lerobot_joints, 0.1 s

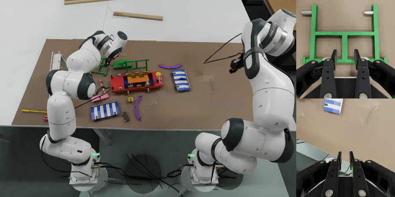R joints -23 -21 1 -111 10 82 -42, 389 -478 349, -6 20 -98, 37 -90 -21, 19. L joints -16 32 -3 -92 33 116 -115, 672 299 41, 8 47 -88, 99 -16 0, 36. Camera -189 -7 1126, 46 -1 -89, 0 -100 2
{"right_j1.pos": -22.7, "right_j2.pos": -21.0, "right_j3.pos": 1.2, "right_j4.pos": -110.9, "right_j5.pos": 10.1, "right_j6.pos": 82.0, "right_j7.pos": -42.4, "right_grip.pos": 22, "left_j1.pos": -16.4, "left_j2.pos": 32.0, "left_j3.pos": -3.3, "left_j4.pos": -92.0, "left_j5.pos": 33.5, "left_j6.pos": 115.8, "left_j7.pos": -115.3, "left_grip.pos": 41}

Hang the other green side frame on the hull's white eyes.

{"right_j1.pos": -22.7, "right_j2.pos": -21.0, "right_j3.pos": 1.2, "right_j4.pos": -110.9, "right_j5.pos": 10.1, "right_j6.pos": 82.0, "right_j7.pos": -42.4, "right_grip.pos": 22, "left_j1.pos": -16.1, "left_j2.pos": 32.5, "left_j3.pos": -2.9, "left_j4.pos": -93.0, "left_j5.pos": 34.2, "left_j6.pos": 117.2, "left_j7.pos": -115.5, "left_grip.pos": 41}
